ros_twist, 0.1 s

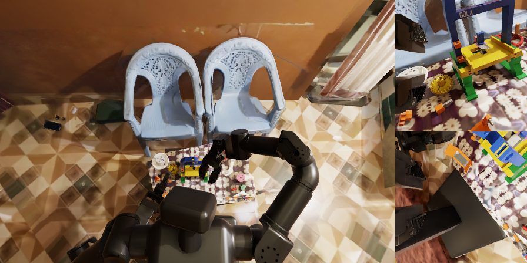R 273 -58 334, -51 24 -83, -55 -83 10, 27. L 327 167 144, 76 -24 -60, -52 33 -79, 37. Camera 35 -27 1405, 43 2 -90, 2 -100 -1

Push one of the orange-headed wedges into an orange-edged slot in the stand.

right_twist: {linear: {x: 0.000, y: 0.000, z: 0.000}, angular: {x: 0.00, y: 0.00, z: 0.00}}
right_gripper: {position: 0.028}
left_twist: {linear: {x: -0.010, y: 0.053, z: -0.090}, angular: {x: -0.59, y: 0.93, z: 0.45}}
left_gripper: {position: 0.038}
